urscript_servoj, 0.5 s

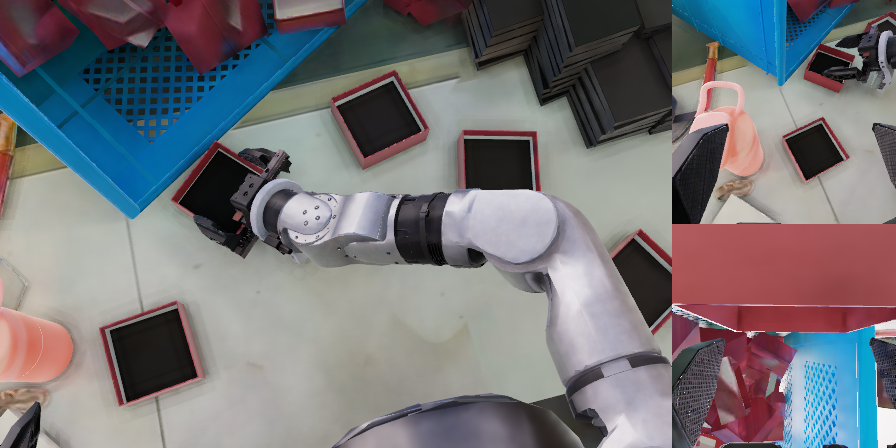R joints -82 -15 99 27 -82 -2 20, 359 103 51, 59 56 -58, -69 72 -1, 82. L joints 35 63 101 -37 -58 85 -63, 163 281 265, 76 -30 -58, -36 -93 1, 82. Camera 111 34 714, 26 -6 -96, -23 -97 0
servoj([-1.4343, -0.2611, 1.7221, 0.4692, -1.4350, -0.0284, 0.3513]) # right
rq_move(2) # right
servoj([0.6124, 1.1060, 1.7582, -0.6459, -1.0108, 1.4818, -1.1007]) # left
rq_move(0) # left

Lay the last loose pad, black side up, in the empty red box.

servoj([-1.4915, -0.3206, 1.6966, 0.3679, -1.4022, -0.0607, 0.3948]) # right
rq_move(0) # right
